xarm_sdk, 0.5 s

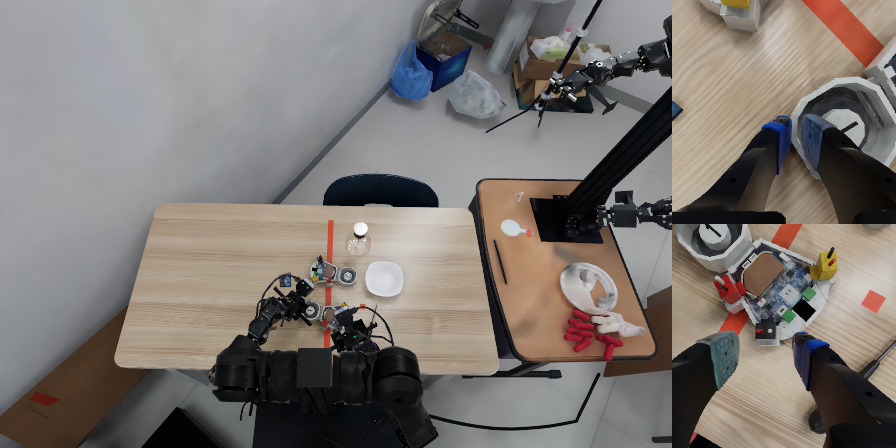R 201 -53 78, 56 30 -77, 48 -88 0, 33. L 292 70 25, 39 -37 -84, -69 -72 0, 7. Camera -127 -34 1291, 49 1 -87, 2 -100 1
right.set_servo_cartesian([201.2, -53.3, 78.2, 179.8, -39.3, 28.9])
right.set_gripper_position(305)
left.set_servo_cartesian([292.3, 69.9, 24.9, -180.0, -32.6, -43.9])
left.set_gripper_position(63)

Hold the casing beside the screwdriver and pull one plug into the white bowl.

right.set_servo_cartesian([203.2, -47.9, 77.5, 180.1, -40.0, 28.9])
right.set_gripper_position(295)
left.set_servo_cartesian([290.6, 70.3, 23.0, -179.8, -32.1, -43.9])
left.set_gripper_position(0)
